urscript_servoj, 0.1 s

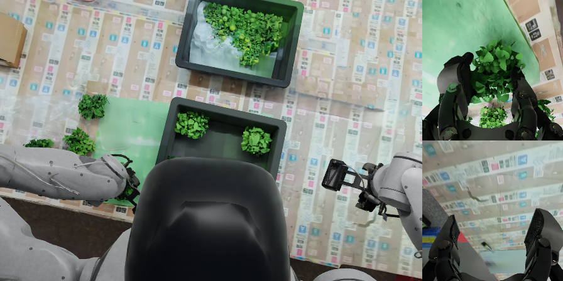R joints 57 15 -65 -128 -27 -41 82, 241 -377 159, 0 -1 -100, 96 -28 0, 90. L joints 0 -35 48 -126 72 -29 -44, 185 241 41, 0 0 -100, -80 61 0, 45. Camera 136 -7 1276, 16 2 -99, 11 -99 0
servoj([0.9871, 0.2569, -1.1336, -2.2347, -0.4797, -0.7182, 1.4391]) # right
rq_move(66) # right
servoj([0.0086, -0.6149, 0.8354, -2.1920, 1.2619, -0.5041, -0.7596]) # left
rq_move(161) # left

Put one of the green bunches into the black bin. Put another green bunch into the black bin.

servoj([0.7819, 0.3192, -0.8604, -2.1080, -0.4741, -0.8811, 1.3843]) # right
rq_move(65) # right
rq_move(255) # left
